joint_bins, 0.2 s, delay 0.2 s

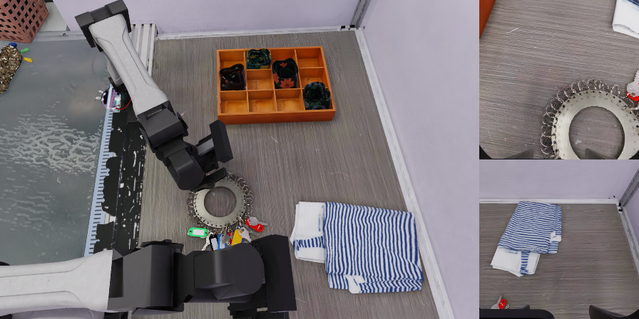R joints 0 72 72 -41 1 1, 339 -306 227, 75 -2 -66, -2 -100 0, 73. L joints -62 110 82 -50 -33 -68, 230 -11 59, 56 9 -82, 15 -99 -1, 62. Camera 291 -361 832, 3 45 -89, 100 -7 0

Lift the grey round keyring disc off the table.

128 128 128 128 128 128 253 129 131 127 132 128 129 214
